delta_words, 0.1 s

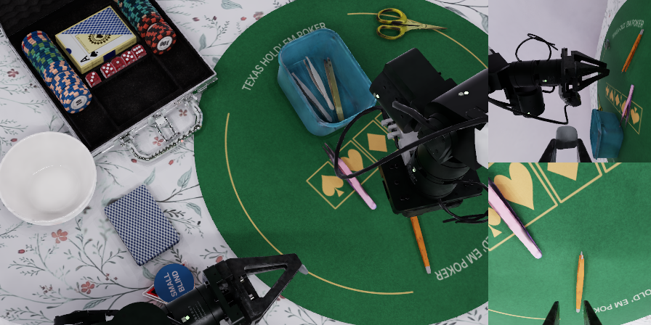R 250 815 272, 5 100 -2, 97 -5 22, 20. L 85 742 172, 86 0 50, 0 100 0, 17. Camera 879, 5 93 36, 100 -5 0

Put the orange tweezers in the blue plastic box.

R right 6 down 9 near 27 tipaway 1 cw 1 tipleft 3 open 1 L tipaway 0 close 1
